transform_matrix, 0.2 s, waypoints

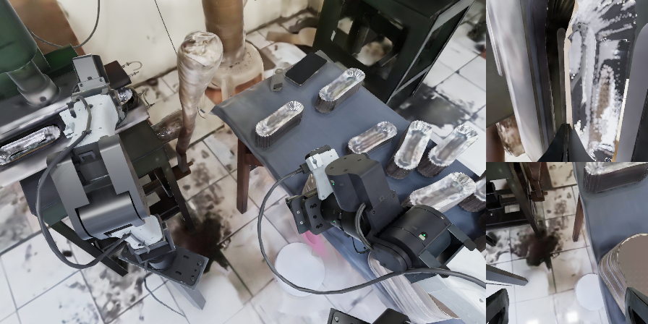R 174 -21 244, 47 52 -72, 74 -67 0, 83. L 260 537 163, 38 55 -74, 42 61 67, 0. Camera -120 1 790, 49 19 -85, 36 -93 0
right matrix: 0.482 0.742 0.467 0.174 0.532 -0.671 0.517 -0.021 0.696 -0.001 -0.718 0.244; gripper: 0.083
left matrix: -0.821 0.424 0.383 0.260 0.571 0.609 0.550 0.537 0.000 0.670 -0.742 0.163; gripper: 0.000

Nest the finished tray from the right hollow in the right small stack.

right matrix: 0.483 0.741 0.467 0.174 0.531 -0.672 0.517 -0.021 0.697 -0.002 -0.717 0.244; gripper: 0.084
left matrix: -0.829 0.422 0.366 0.234 0.559 0.622 0.548 0.500 0.004 0.659 -0.752 0.177
